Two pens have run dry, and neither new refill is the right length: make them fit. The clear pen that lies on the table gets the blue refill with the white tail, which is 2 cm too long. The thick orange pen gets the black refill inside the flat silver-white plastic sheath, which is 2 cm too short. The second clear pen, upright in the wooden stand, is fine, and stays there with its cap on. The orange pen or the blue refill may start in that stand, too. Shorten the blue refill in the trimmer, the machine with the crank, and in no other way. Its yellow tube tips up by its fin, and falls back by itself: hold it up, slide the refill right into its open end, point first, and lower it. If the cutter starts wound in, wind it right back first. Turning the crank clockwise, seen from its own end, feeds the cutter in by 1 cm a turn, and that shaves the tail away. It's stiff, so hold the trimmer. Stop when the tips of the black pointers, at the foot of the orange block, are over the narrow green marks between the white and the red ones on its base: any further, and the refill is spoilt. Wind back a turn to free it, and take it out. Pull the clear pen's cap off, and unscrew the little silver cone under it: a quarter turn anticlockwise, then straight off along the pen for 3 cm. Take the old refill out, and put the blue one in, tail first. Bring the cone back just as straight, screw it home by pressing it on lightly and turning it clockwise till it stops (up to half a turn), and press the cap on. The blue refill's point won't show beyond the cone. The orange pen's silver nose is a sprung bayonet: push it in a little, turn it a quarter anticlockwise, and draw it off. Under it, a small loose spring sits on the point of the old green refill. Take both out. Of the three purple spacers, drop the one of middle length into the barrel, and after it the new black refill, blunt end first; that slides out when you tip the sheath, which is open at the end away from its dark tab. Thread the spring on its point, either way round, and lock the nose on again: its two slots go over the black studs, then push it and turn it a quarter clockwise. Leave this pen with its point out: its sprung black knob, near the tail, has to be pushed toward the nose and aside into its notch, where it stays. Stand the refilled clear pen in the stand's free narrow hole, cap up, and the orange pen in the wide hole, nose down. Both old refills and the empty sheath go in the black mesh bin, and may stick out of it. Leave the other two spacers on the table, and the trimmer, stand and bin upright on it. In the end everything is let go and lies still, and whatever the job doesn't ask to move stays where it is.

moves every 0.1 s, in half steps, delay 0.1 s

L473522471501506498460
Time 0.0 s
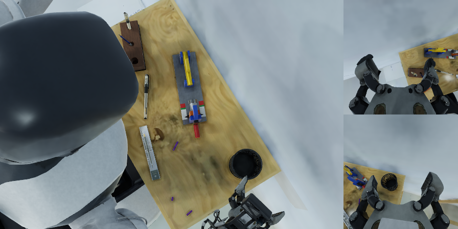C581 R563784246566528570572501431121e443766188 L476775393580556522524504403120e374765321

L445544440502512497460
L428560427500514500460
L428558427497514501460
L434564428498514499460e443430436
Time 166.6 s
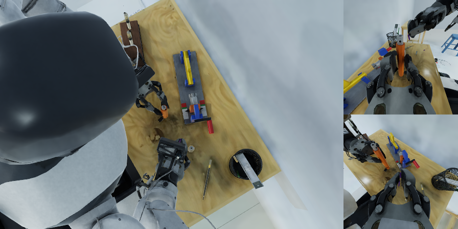C581 R504800286526540588596499472004e528729179 L496811302572500430430501428018e399756371

R457422572529488492498
R458422571530488490498
R465434561526490492498
R470448552520492494498e500532523
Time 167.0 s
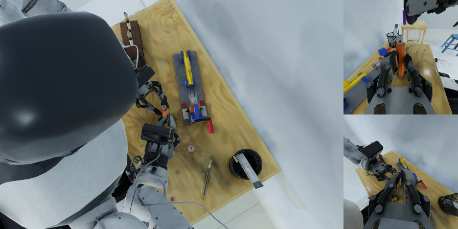C581 R496785299520520596598498480004e529735185 L496811302572500430430501428018e399756371

R484480530512496496498e489528507
R494510510
R497514501
hold
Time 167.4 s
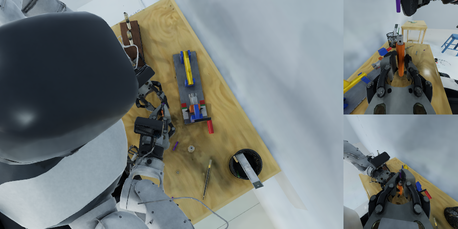C581 R494784303519515597598497481004e529740188 L496811302572500430430501428018e399756371

hold
hold
R497510501498496487498
R497522501497494475498
R498530499496494472498
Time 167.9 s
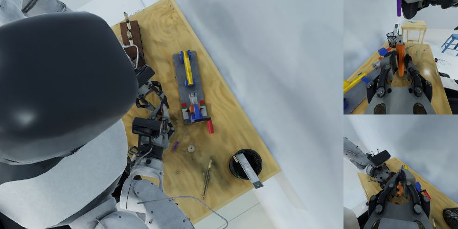C581 R494786303518514597598488483004e529741189 L496811302572500430430501428018e399756371

R497532498496496472498e491518504
R498522499496498483498e482518487
R499516497
R501508498
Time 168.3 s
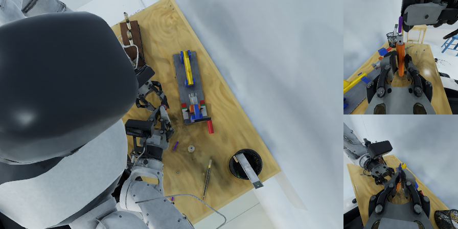C581 R493790303518514597596476485004e528743190 L496811302572500430430501428018e399756371

R500508500
R497504501e481514481
R493504500e476516478
R501504498502504513497
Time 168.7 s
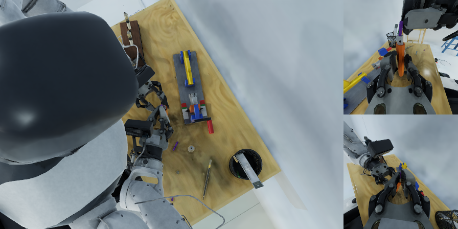C581 R493791303518514597596476486004e525745187 L496811302572500430430501428018e399756371

R504504498505504526498
R507504497505504529498
R507504497505504529498
R504506498502502515497e481506481
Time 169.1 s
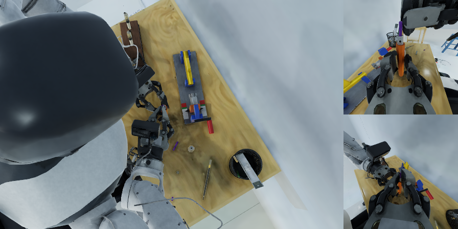C581 R494791303518513598598496482004e522746184 L496811302572500430430501428018e398756371

R503508499e485508486
R501508498
R501506498
R501506498
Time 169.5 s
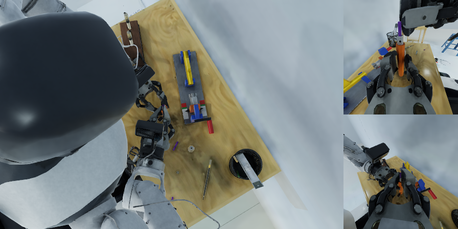C581 R494792304518512598598498482004e520747182 L496811302572500430430501428018e398756371

R499506497
R499506497
R499506497
R501506498
R501506498
R499506497
R499506497
R501504498
R501504498
R501504498
L499504502
L499504502
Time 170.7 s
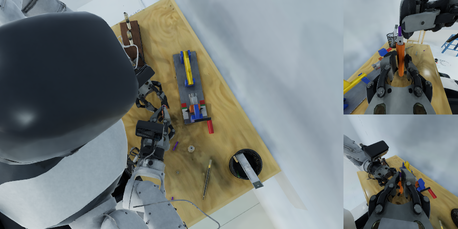C581 R494792303518513597598497482004e520747182 L496810302572499430430501428018e399756371

R500500500500500500526 L499504502
R500500500500500500526 L499504502
R500500500500500500518 L501506503
L501506503
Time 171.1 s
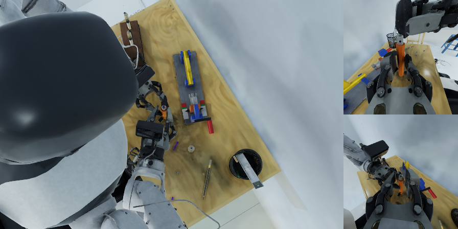C581 R494792303518513597598497482028e520747182 L496810302572499430430501428018e399756371

L501504503
L500506504
L500504504
R494492468 L500504504
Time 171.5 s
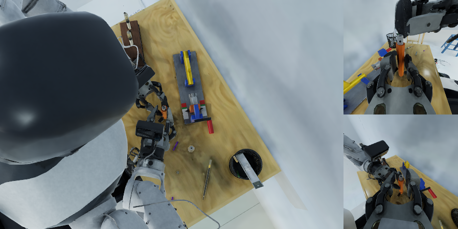C581 R494792303518513597598497482028e520745180 L496810301571499430430501428018e399756371

R488486436501498498500 L500504504
R493496444496480483500 L500504504
R506506468491464469500 L500504504
R524508480491460461500 L500504504
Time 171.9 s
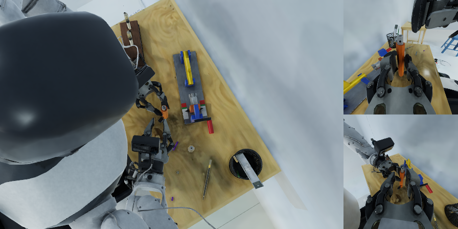C581 R492792294505514599599486497028e520737174 L496810302572499430430501428018e399756371

R526510481494460461500 L501504503
R526510481494460461500
R525510483494460461500
R527508484494460461500
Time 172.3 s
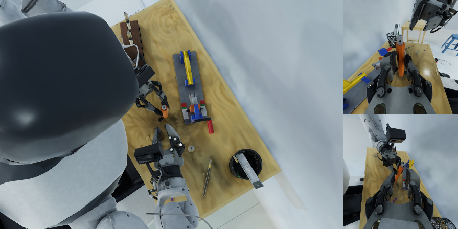C581 R494795289478522595588462529028e521728171 L496811302572500430430501428018e399756371

R527508484494460461500
R526506485494460461500
R526506485494460461500
R526508485495460462500
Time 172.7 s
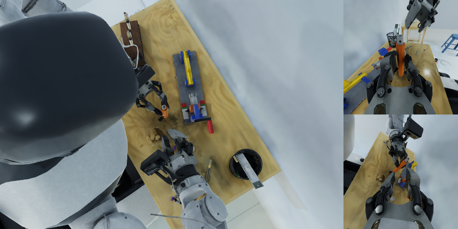C581 R497797285458536583561443556028e523724171 L496811302572500430430501428018e399756371

R526510485495460462500
R524512484495460462500
R525514483495458462500
R526520481493458463500
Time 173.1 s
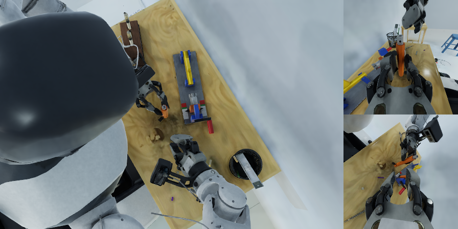C581 R501801280447553566523435572028e526722173 L496811302572500430430501428018e399756371

R529524480493458463500e514504518
R529528476494458464500e514504518
R527532475494460464500
R530536471493458463500
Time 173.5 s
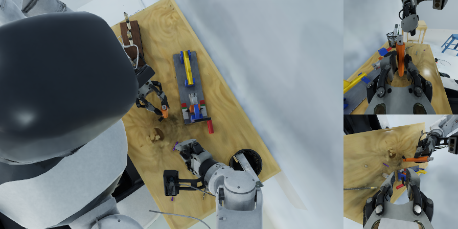C581 R507808274447572545482438577028e529722177 L496811302572500430430501428018e399756371

R531538470492458464500
R532540471493458465500
R531540470493456465500
R530540467492456464500
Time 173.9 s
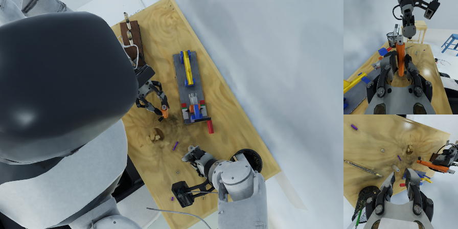C581 R514817266457587525443453568028e532721182 L496811302572500430430501428018e399756371

R529540469493458465500
R526540469493458465500
R524540468493456465500
R523538470493456465500e534450559
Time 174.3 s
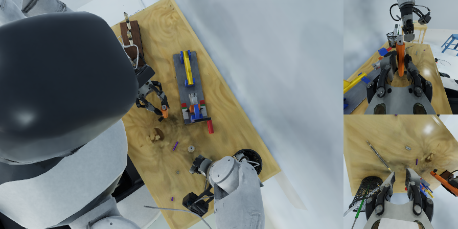C581 R522826259477597509415476547028e536718189 L496811302572500430430501428018e399756371

R525538471492458467500e547418595
R530530467491464469500
R526524469492470474500
R512516481495478485500e513466567
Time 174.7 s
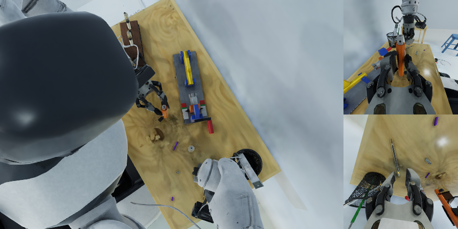C581 R527833254497600502403497525028e542709203 L496811302572500430430501428018e399756371

R507508488496486491500e508476552
R503502495497494493500
hold
hold
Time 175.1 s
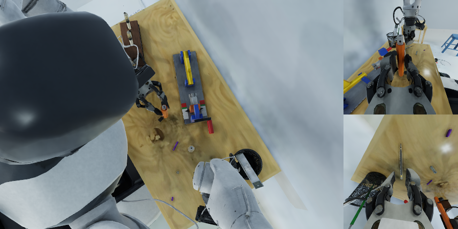C581 R528834252502600500402502520028e544705211 L496811302572500430430501428018e399756371

hold
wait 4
R500524500502500501500
R500546500
R499542497e504516543
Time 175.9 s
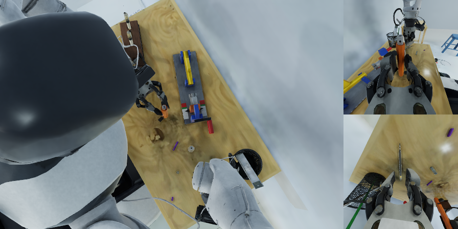C581 R528838253502600501402502520028e544706213 L496811302572500430430501428018e399756371

R498526499e503500549
R504512498
R506504499
hold
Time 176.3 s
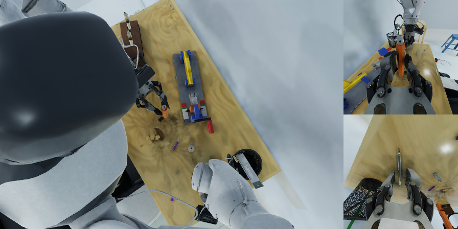C581 R528841253502600500402501519028e544708218 L496811302572500430430501428018e399756371

hold
hold
R500502500499498502473
R500502500499500502473
R503500499500500500485
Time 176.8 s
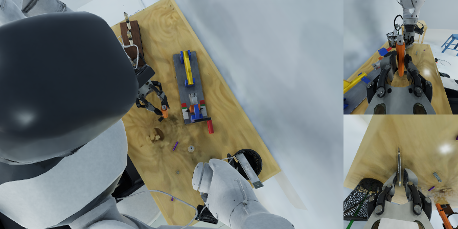C581 R528842253501600500402501519003e544707218 L496811302572500430430501428018e399756371

hold
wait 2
R499466502501502503498
R496430502502504504498
R491432518506520518498e494438482
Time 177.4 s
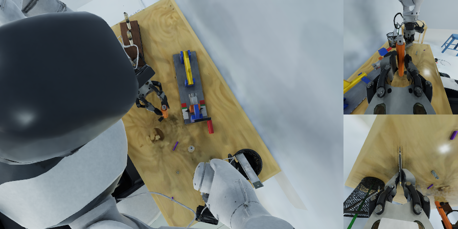C581 R527835253499600501402499520003e544704216 L496811302572500430430501428018e399756371

R483450527508534533498e494460480
R492460532508536533498
R490464531508538533498
R486464534509540534498
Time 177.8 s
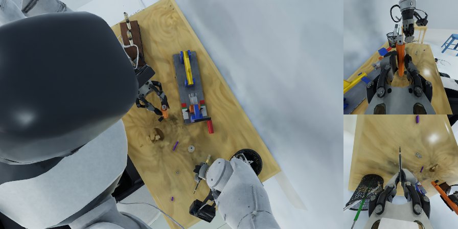C581 R522826258474596509414473544003e543698209 L496811302572500430430501428018e399756371

R486464534508540536498
R486464534508538536498
R484466533508538536498
R481466531508538536498
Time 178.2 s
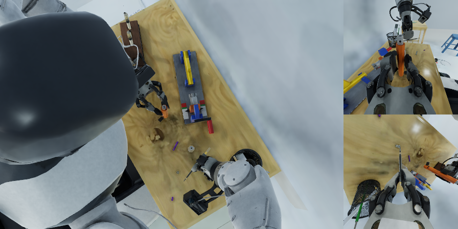C581 R517818265454585525441449563003e541701201 L496811302572500430430501428018e399756371

R482468529508538536498
R482466529507538537498
R482466529507538537498
R481466531508538536498
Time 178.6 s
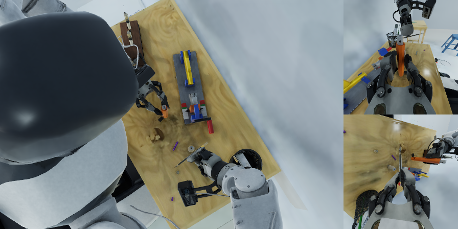C581 R513810272442568545476434571003e539705194 L496811302572500430430501428018e399756371

R481466531507538537498
R479464530507538537498
R478466528507538537498
R476466527507538537498
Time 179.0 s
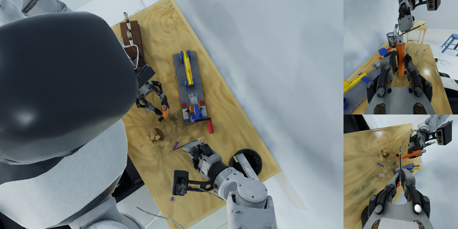C581 R509802279442549565516429568003e537710188 L496811302572500430430501428018e399756371

R478466528507536537498
R477464530509536539498
R477464530509538539498e478530467
R476464527507538537498e477530469
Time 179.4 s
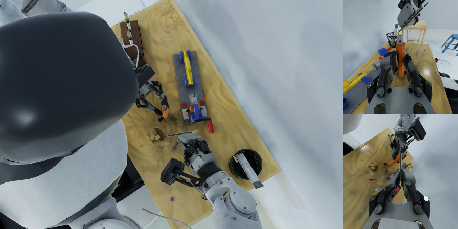C581 R505795286452530582552434554003e534714183 L496811302572500430430501428018e399756371

R476464527509538539498
R476464527509536539498
R474466526506536539498
R476464527506536539498
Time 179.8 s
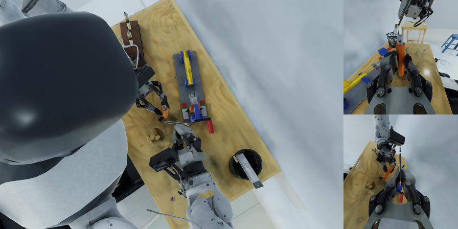C581 R502787292472514595581450531003e531720179 L496811302572500430430501428018e399756371

R473464528508536540498
R473466528509536539498
R469466528508534540498
R470468526508534540498
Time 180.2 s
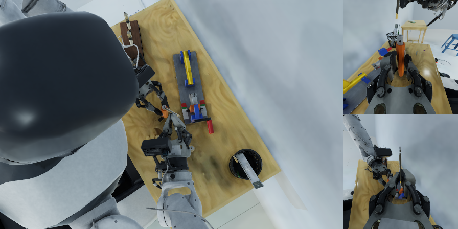C581 R499779298498503600596474503003e530727181 L496811302572500430430501428018e399756371

R471466527507532537498
R475482522507524530498
R477494519507518523498e479560515
R488514509502510513498e478544501
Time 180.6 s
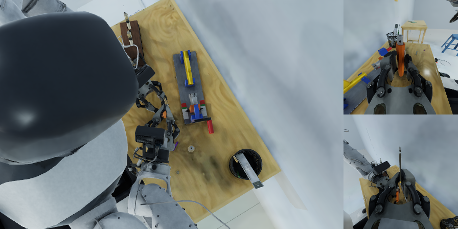C581 R495775303517499598598495483003e529736186 L496811302572500430430501428018e399756371

R494522501
R500516500
R499506502
hold
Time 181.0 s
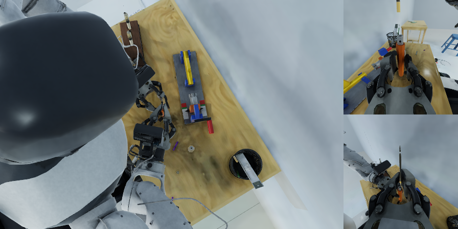C581 R495777303519500598598497481003e527741187 L496811302572500430430501428018e399756371

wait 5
R485510502495500474498
R472520504491500450498
R476518504493498470498
R492512502497498493498
